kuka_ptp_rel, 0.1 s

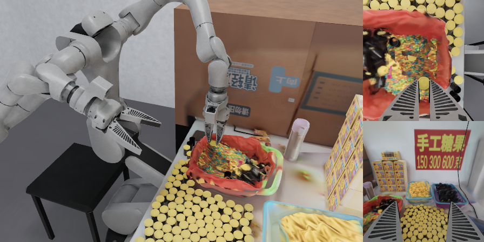R joints -130 -28 99 -168 135 -63 -39, 350 -332 378, 92 1 -38, 0 -100 -1, 119. L joints -46 1 143 -95 -92 37 -35, 462 31 125, 0 0 -100, -100 1 0, 24. Camera 670 -939 896, -28 78 -56, 94 34 0

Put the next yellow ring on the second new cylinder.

L: PTP_REL {A1 -0.31, A2 0.25, A3 0.03, A4 -0.87, A5 -0.28, A6 -0.08, A7 0.54}
L: GRIP(19.4)
